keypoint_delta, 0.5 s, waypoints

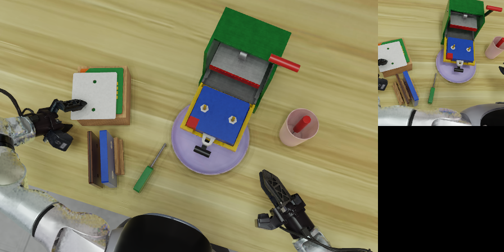R 154 795 110, -54 0 84, -1 100 0, 28. L -278 919 276, 55 71 43, 56 -70 44, 84. Camera 978, 0 97 26, 100 0 0

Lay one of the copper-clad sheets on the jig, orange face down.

R500500500500495500500504500 L486502481500506496496503496
